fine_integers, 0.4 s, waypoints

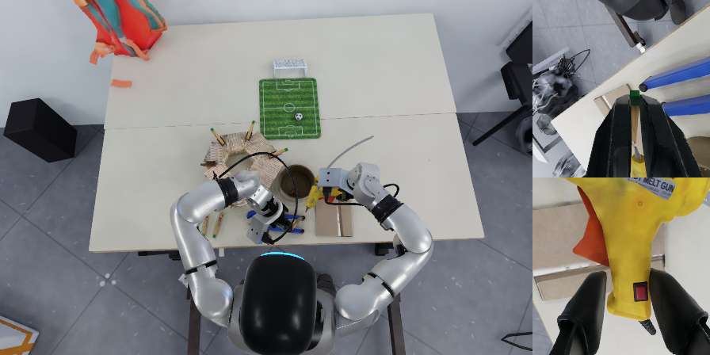R 308 -153 81, 1 20 -98, 100 -9 -1, 29. L 196 -12 93, -30 -50 -81, 50 64 -58, 6. Camera 26 35 998, 32 2 -95, 6 -100 0
30829,-15268,8082,-22114,-20163,-2150,2913,19623,-1223,9330,-9044,-27254,8991,617

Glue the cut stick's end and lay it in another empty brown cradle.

31122,-14969,8691,-22071,-20140,-2402,1354,19800,-1118,9346,-8944,-27394,9029,0
